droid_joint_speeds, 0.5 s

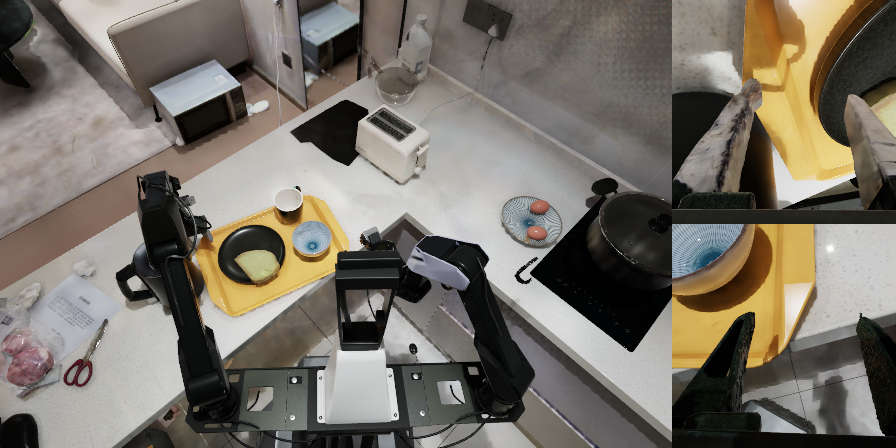R joints 46 127 -41 -63 -16 13, 368 -16 67, 75 44 -50, 42 -89 -16, 59. L joints 20 139 -127 75 -13 11, 402 438 72, -4 -21 -98, 17 -97 20, 55. Camera -181 44 1049, 55 0 -84, -1 -100 -1

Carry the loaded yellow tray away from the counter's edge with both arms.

[0.01, 0.07, -0.01, -0.05, 0.02, 0.01, 0.42, 0.02, 0.08, -0.12, 0.08, 0.00, -0.01, 0.46]
